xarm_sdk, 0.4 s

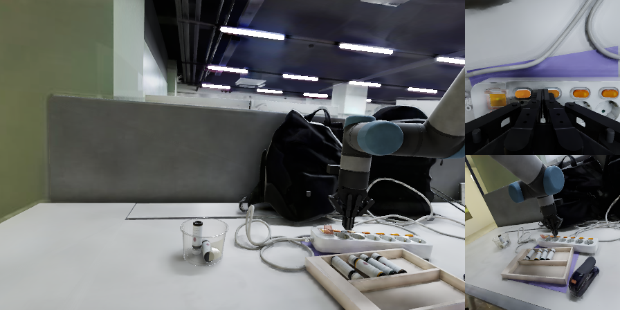R 597 -84 70, 0 0 -100, -20 -98 0, 1. Camera 33 383 312, 97 -20 -10, -19 -98 6
arm.set_servo_cartesian([597.0, -84.3, 69.9, -179.9, -0.1, -11.3])
arm.set_gripper_position(10)

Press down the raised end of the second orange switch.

arm.set_servo_cartesian([597.0, -84.4, 62.2, -179.9, 0.1, -11.3])
arm.set_gripper_position(0)
